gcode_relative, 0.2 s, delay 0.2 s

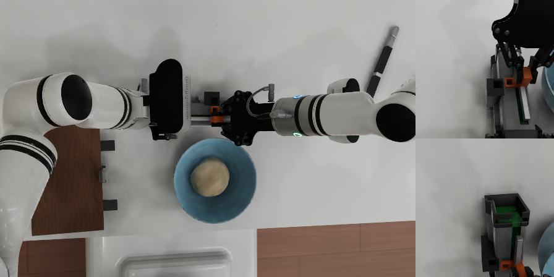R 332 11 86, -1 50 -87, -100 -1 0, 11. L 341 82 45, 1 -54 -84, -100 -2 1, 44. Camera 303 205 854, 0 -22 -98, 1 -98 22

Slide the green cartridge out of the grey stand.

T1 G91 G1 X0.8 Y-19.4 Z0.2 A0.0 B0.0 C0.0 S0.0
T2 G91 G1 X0.0 Y0.0 Z0.0 A0.0 B0.0 C0.0 S0.0
